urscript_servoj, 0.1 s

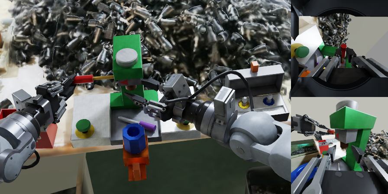R joints 15 48 -65 81 79 16 -13, 684 22 143, 59 81 -1, 81 -59 1, 49. L joints 12 -39 16 -99 -159 -10 -27, 697 158 175, 86 -46 -22, 24 -1 97, 17. Camera -4 -1 850, 68 0 -73, -8 -99 -7
servoj([0.2545, 0.8427, -1.1336, 1.4130, 1.3837, 0.2851, -0.2246]) # right
rq_move(129) # right
servoj([0.2055, -0.6725, 0.2743, -1.7296, -2.7704, -0.1743, -0.4648]) # left
rq_move(210) # left

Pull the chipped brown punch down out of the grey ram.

servoj([0.2459, 0.8709, -1.1093, 1.3870, 1.3812, 0.2692, -0.2220]) # right
rq_move(126) # right
servoj([0.2294, -0.6854, 0.2398, -1.7325, -2.7471, -0.1683, -0.4820]) # left
rq_move(255) # left
